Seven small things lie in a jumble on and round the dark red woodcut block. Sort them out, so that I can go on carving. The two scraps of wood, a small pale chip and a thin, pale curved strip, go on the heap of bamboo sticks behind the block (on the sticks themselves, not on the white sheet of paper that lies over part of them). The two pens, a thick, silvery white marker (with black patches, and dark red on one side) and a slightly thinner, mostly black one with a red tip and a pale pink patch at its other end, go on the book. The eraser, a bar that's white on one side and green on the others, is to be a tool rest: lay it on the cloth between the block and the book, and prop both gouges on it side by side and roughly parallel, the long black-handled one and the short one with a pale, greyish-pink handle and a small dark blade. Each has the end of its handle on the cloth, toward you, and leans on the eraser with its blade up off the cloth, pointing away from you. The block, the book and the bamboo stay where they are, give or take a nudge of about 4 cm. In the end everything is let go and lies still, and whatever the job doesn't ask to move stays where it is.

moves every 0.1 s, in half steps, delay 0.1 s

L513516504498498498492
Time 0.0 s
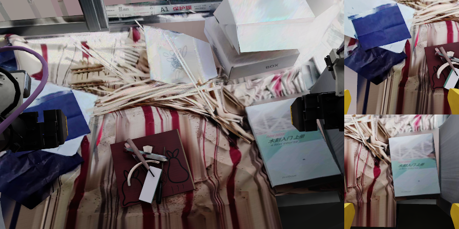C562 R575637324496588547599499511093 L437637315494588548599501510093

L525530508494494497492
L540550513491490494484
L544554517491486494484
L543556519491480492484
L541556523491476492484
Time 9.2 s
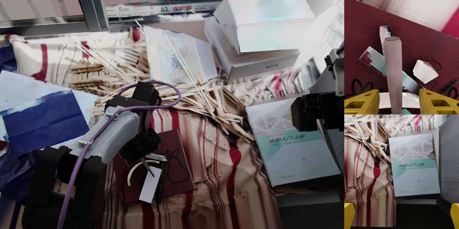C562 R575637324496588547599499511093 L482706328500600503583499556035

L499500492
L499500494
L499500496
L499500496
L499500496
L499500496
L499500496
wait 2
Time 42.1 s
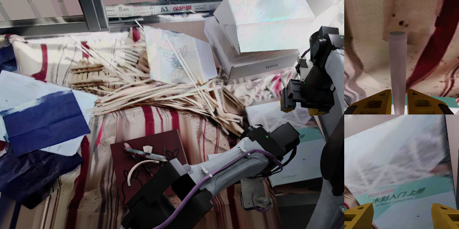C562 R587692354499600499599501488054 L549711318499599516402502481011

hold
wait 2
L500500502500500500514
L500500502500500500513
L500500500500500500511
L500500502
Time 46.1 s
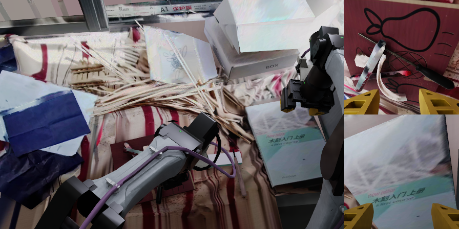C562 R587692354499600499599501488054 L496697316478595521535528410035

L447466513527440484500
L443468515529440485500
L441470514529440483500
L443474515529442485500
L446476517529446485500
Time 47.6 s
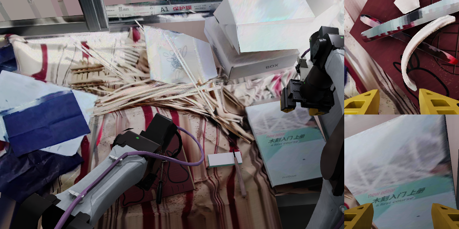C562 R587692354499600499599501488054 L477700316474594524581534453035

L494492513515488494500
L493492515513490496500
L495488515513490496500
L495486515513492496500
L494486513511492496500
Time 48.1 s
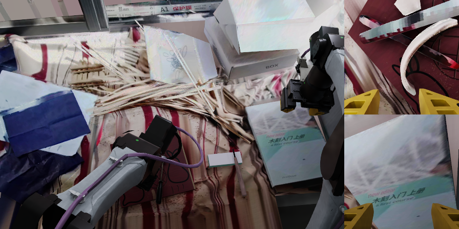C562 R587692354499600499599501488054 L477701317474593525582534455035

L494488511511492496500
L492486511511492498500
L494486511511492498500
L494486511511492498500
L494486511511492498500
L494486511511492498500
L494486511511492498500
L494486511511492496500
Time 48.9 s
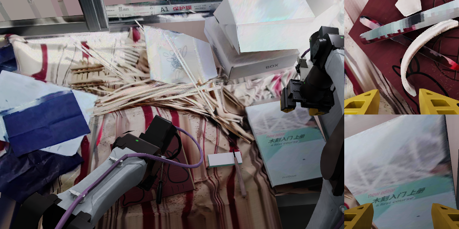C562 R587692354499600499599501488054 L477701317474593525583535456035

L494486509509492497500
L495486507509494497500
L499486506507496497500
L499486506507496497500
L499486506507498497500
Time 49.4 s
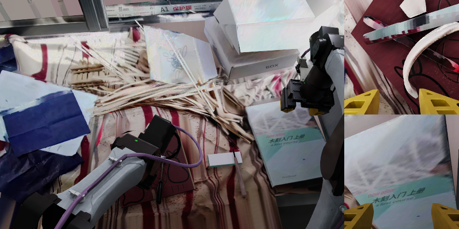C562 R587692354499600499599501488054 L476701317474593526584535458035

L499486506507498497500
L499486506507498497500
L499486506507498497500
L499486506507498497500
L499486506507498497500
L499486506507498497500
L497492504
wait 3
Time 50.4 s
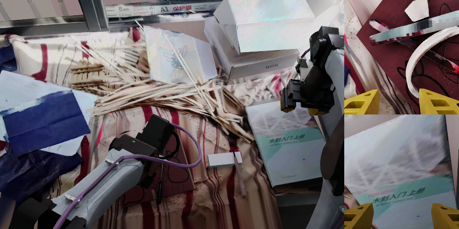C562 R587692354499600499599501488054 L476700318475593529584535459035

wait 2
L499512504502502498500
L499526506502506498500
L499524506502506498500
L503524509502508498500
L507524509502508498500
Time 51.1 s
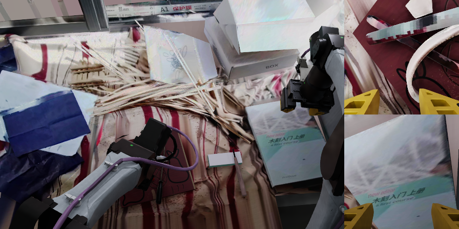C562 R587692354499600499599501488054 L475703318475592530585535460035

L507524507500508500500
L505526505498506500500
L506526503498506500500
L504528501496506501500
L504532499494506501500
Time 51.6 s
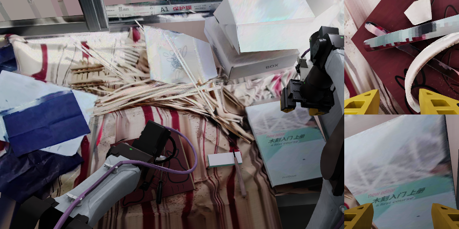C562 R587692354499600499599501488054 L475705319477591533585536461035

L504534501493506503500
L502536498493506503500
L503536496491506503500
L503528496493506503500
L504522499493506503500
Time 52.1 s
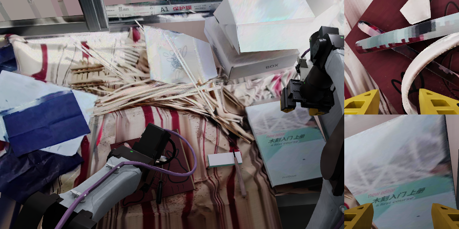C562 R587692354499600499599501488054 L475707319477591533585536461035

L503520496493506503500
L503520496491506503500
L503520496491506503500
L503520496491506503500
L503520496491504503500
L503520494491504503500
L503516496494504501500
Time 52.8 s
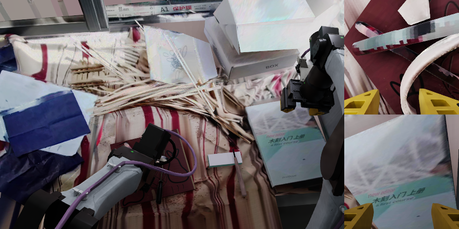C562 R587692354499600499599501488054 L475708319477592533585536460035

L504510499
L504510499496504501500
L502510498496504501500
L502510498496504501500
L502510498496504501500
L502510498
L503510496
L503508496
L502506498
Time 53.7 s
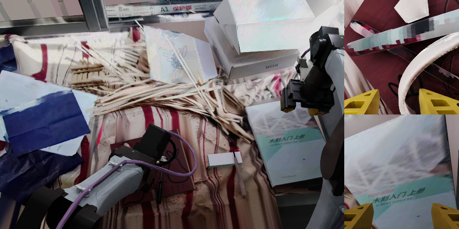C562 R587692354499600499599501488054 L475709319476592532584536459035

L504504499
L504504499
L504504499
L504504499
L504504499
L504504499
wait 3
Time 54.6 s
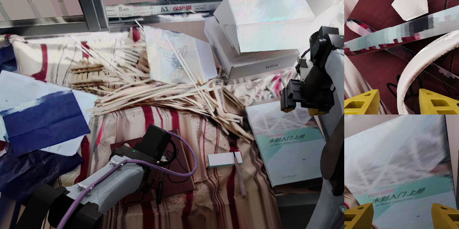C562 R587692354499600499599501488054 L475710319476592531584536458035

hold
L502500500500500498495
L502500500500500498495
L502500500500500498492
L502500500498502498492
L502500500498502498492
L504500499498502498492
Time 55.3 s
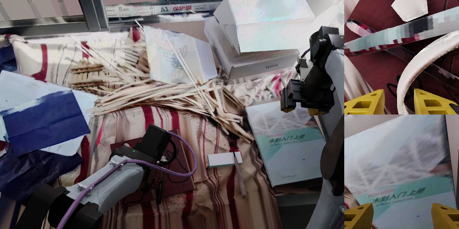C562 R587692354499600499599501488054 L475710319476592531583536458024

L502500500500500498492
L502498500500500498492
L502498500500500498493
L502500500500500498494
L502500500500500498495
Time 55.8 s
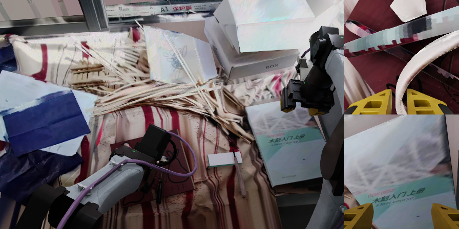C562 R587692354499600499599501488054 L475710319476592531583536458009

L502500498500500498495
L502500498498500500495
L502500498498500500495
L500500498498500500506
R481500495500494500495 L500476498
R459500489500486500495 L500456498
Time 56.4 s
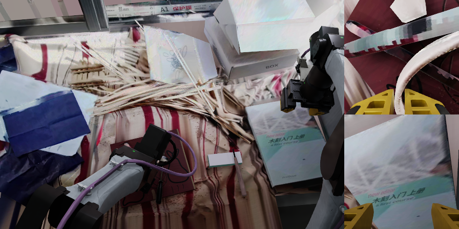C562 R587692354499600499599501488054 L475710319477592531583536458007

R436502481500478500492 L501428506498502498500
R413500475502468502492 L498406512498504498500
R406488478508464501492 L488408533497510495500
R410476483514462502492 L474426548492514497500
R411472485515460505492 L466454557488518498500
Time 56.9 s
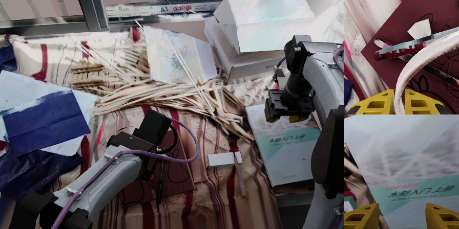C562 R574696349499600493600501503041 L476699325479592534583535457007

R411476485515458507493 L469478562484522499500
R410482483513456506500 L473500562480528499500
R408484481513456508500 L475506565480530499500
R406482482513454508500 L477502567482530497500
R406482482513454508500 L478498569485530495500
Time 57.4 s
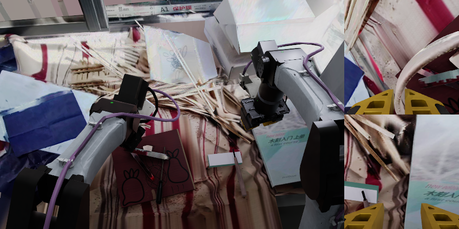C562 R557695345499600495595503530033 L469696342483593531578533446007

R406482480513452508500 L480498570485532493500
R408484479512452510500 L479500567485530493500
R409482477512452510500 L480502561485530493500
R408482479512452510500 L482504558483528493500
R406482478512452510500 L484504550483528493500
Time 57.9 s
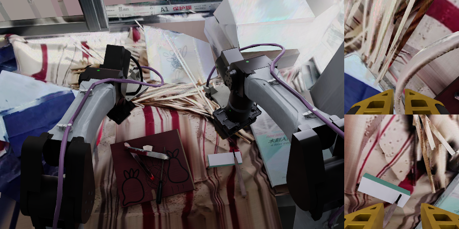C562 R539696341498600496582504557033 L464696360489595530569529434007

R404482478512452510500 L485504544485526493500
R404482478510452512500 L486508536485522493500
R404484480510452512500 L487510532485520493500
R403484484512454512500 L489514531485518491500
R401486487512454512500 L487518526483518491500
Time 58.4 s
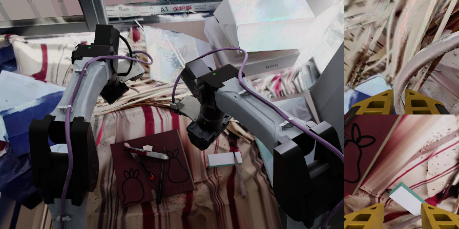C562 R522695335496600497562504579033 L460697374494596529560527425007

R398492489511456510500 L488526520483516491500
R398500489509456510500 L489532516485514493500
R405508486505460507500 L494538501485512493500
R412512483505464507500 L497540493485512493500
R423512487505470507500 L500536488487508492500
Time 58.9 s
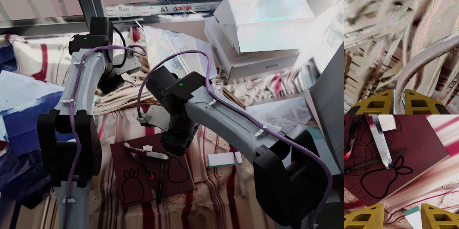C562 R505695331494600500538502592033 L457702382497596526554524419007

R433514489505474507500 L500532488491506492500
R450510498505482507500 L500520488493504493500
R455512501505484509500 L502524486493502495500
R459514501505486509500 L502524488493500495500
R463512502505488509500 L502522490495500495500
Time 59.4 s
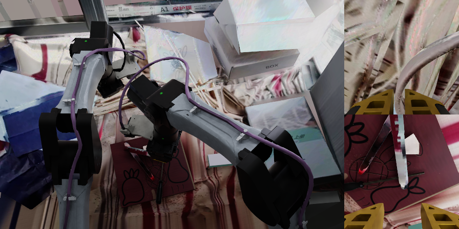C562 R497697329494600500527501596033 L457706381498597523551520417007

R465516500503488507500 L501522494497500493500
R468518499503488507500 L501524494497500493500
R472518499503490507500 L501520496497500493500
R474518500503490507500 L500512498499500494500
R478522500503492507500 L500510498497500493500
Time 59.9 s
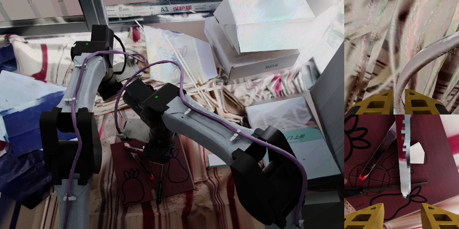C562 R495699328493600501522501597033 L457708381498598522551519416007

R482522499501494504500 L501510496497500495500
R485526495499494504500 L501508494497500495500
R489528492498496502500 L501510496497500495500
R489526490 L501510494497500495500
R491524490 L501508494497500495500
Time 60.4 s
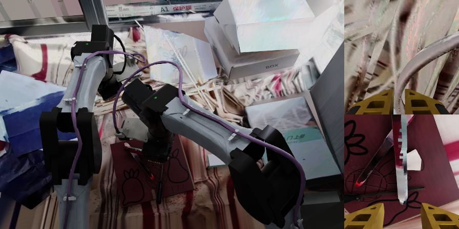C562 R493701329492600502521500598033 L457708381499598522551520417007

R491520490 L501510494497500495500
R491520490 L501510494497500495500
R491520490 L501510494497500495500
R491520490 L501510494497500495500
R492520488 L501510494497500495500
R492520488 L501508496497500495500
R492518488 L501506496
R491518490 L498506498
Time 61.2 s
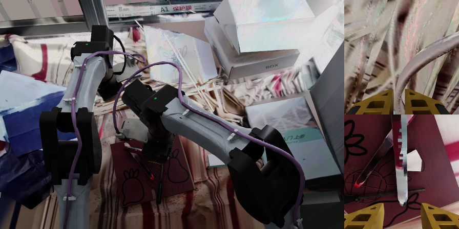C562 R493701329492600502521500598033 L458709381500598522552519416007

R491518490 L500506498
R491518490 L500506498
R491518490 L500506498
R491518490 L500506498
R491516490 L500504498
R493510493 L498504498
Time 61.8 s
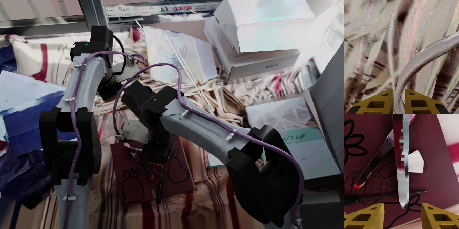C562 R493703329492600501521500598033 L458709381500598521552518416007

R494504497
hold
hold
hold
hold
R502510502500496502500 L500498500500500500516
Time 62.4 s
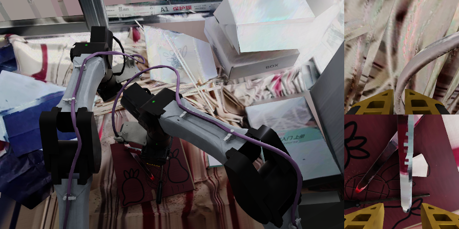C562 R492703328491600501520501598033 L458710380501598521552518416007

R505520507 L500498500500500500516
R505526507 L500498500500500500510
R504526511502498502500
R504518511
R502514511
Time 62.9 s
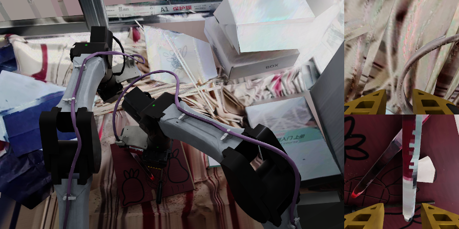C562 R493708328491600500517501599033 L457710380501598521552518416021

R500512510
R502512511
R505514509
R505514509
R505514507
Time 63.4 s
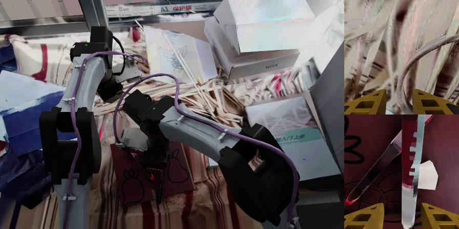C562 R492710328490600501516501599033 L457710380501598521552518416021

R505512507
R505508507 L500496502
R505504509
R505500509
R505500507
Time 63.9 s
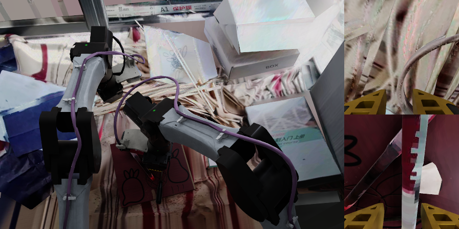C562 R492712328490599501516501599033 L457710380501598521552518416021

R505500507
R505500507
R505500507
R505500507
R505500507
R505500507
R503500507
R503500507
R503498505
R503498507
R503498507
R503498507500502500492
R503498507500502500492
R503498505500502500484
R503496507500502502484
R503496507500502502487
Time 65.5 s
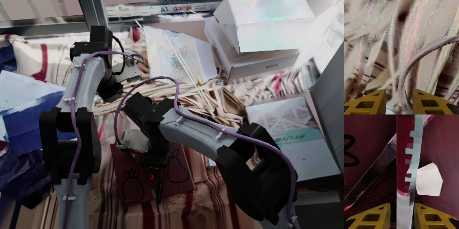C562 R492713328490600501516501599017 L457709381501598521552518416021

R503496507500502502490
R503496507500502500494
R503496507500500500495
R503476507502502500495
R501456506
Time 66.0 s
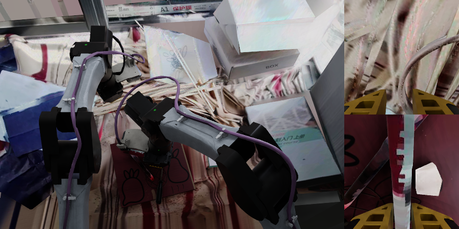C562 R492713328490599500517502599014 L457709381501598521552518416021

R519436509502506500490
R537418510502510500490
R561418510502516500490
R578414509504518501490
R586424504504518501490 L501480496
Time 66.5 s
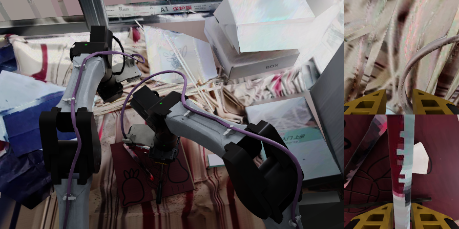C562 R498709330491600499521503598014 L457709381501598521552518416021

R594444497500518498490 L500458490
R594458495499518496490 L504436476498502500500
R594464493499516496490 L510418463496506501500
R592462495500516498490 L524414443494510501521
R592460497502516498490 L538408433498514502521
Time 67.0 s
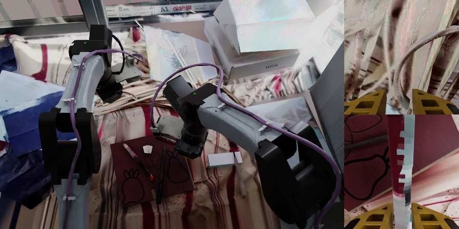C562 R515705331492600498534504594014 L457707378501598518551515415026

R589460499504518499490 L550418421497518504511
R589462499505518497490 L561440413493522505500
R587464498505518497490 L567462414491524505500
R589464501505518497490 L561476413489524504500
R591466501505518495490 L555476414491522505500
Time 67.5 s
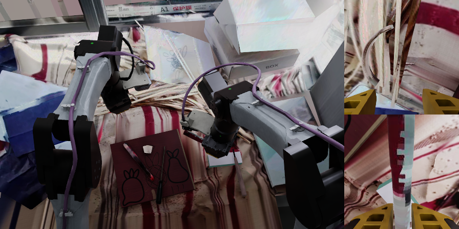C562 R533703332493600497547506588014 L466698365501599513541511410042

R591466499505518495490 L552470417493522505500
R592466497505516493490 L554466420495522505500
R594468497503516492490 L554468420495522505500
R596468498504516490490 L550476421493522505500
R596470494502516490490 L543482422493520505500
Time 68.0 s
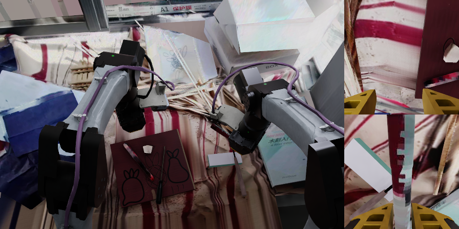C562 R550702334493600498559506580014 L478697350502600506528505404042

R597470490502516490490 L534488429495516503500
R595468488502514490490 L529490434495514503500
R595468488502514488490 L523494449498510502500
R595470488502512488490 L523496461502510502500
R587476486500510488490 L517502470502508500500
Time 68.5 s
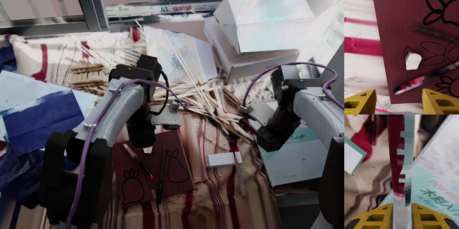C562 R567702335494600499570505572014 L484698339500600499519499402042

R581480487500510490490 L514504478504506501500
R567488487500506490490 L508502487506504499500
R557496489500506490490 L506502491506504499500
R538496490500502490490 L507496493506504499500
R530504493499502492490 L507494495508504499500
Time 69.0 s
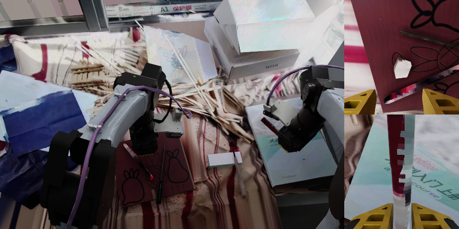C562 R581702335495600499575504566014 L485702337500600497517497402042

R527512494499502492490 L507496493506504499500
R525510496499502492490 L506496491506504499500
R521516495499502492490 L506492491
R515516496499502492490 L506490491
R515514494499502492490 L506486491
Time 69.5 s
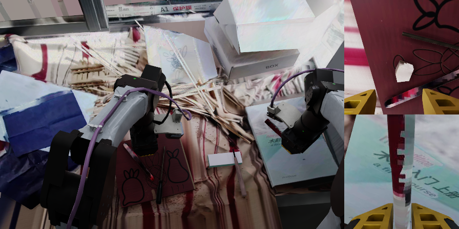C562 R582705335496600500576504565014 L485704337500600498517498401042

R515514496499502492490 L506486491
R515512496499502492490 L506486491
R515508496499502492490 L506486491
R513508496497502491490 L506486491
R515510496497502491490 L506486491
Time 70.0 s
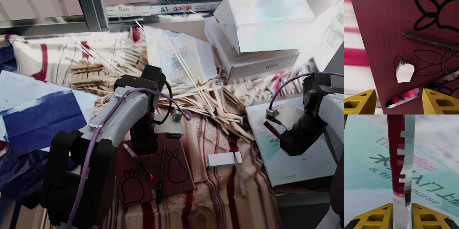C562 R582708335496600500576503565014 L485704337500600499517499401042

R513508494497502491490 L506486491
R513504494499502492490 L506486491
R513498494499502492490 L503486496
R513496494499502492490 L500492500
R513496494499502492490
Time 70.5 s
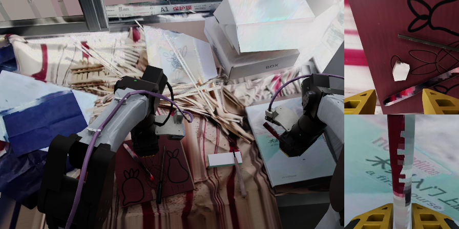C562 R583709335496600500576503565014 L486702336501600500515500401042

R513496494499502492490
R513494494499502492490
R513494494499502492490
R513494494499502492490
R513494494499502492490
R513496494499502492490
R513496494499502492490
R513496494499502492490
R513496494499502492516 L500514500500512502500
R513496494499500494516 L500528498500522502500
R511496494499500494513 L500526498500520502500
R509496497 L500530500500516502500
R507496497 L501530504500512502500
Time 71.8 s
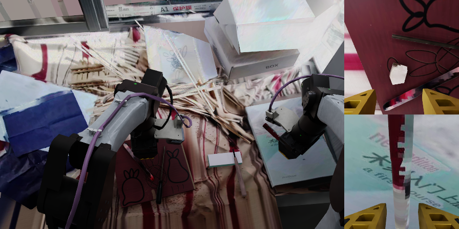C562 R583709334498600499576502565028 L486704335501600501507500400042

R506496499 L501530504498508502500
R506496499 L502532502498506502500
R504496499 L500536500
R502496498 L499538496495502503500
R500496498 L499540496493500503500
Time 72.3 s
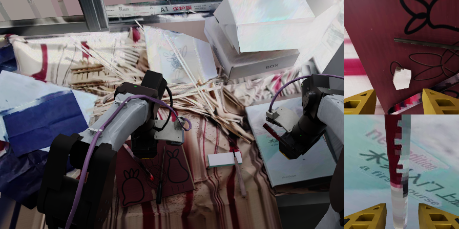C562 R584709334499600499576501565028 L486706336501600503504503400042

R500496500 L500540498493500503500
R500496498 L500542498493500503500
R500496500 L499546496493500505500
R500496498 L497544491491500505500
R500496498 L497542491491500505500
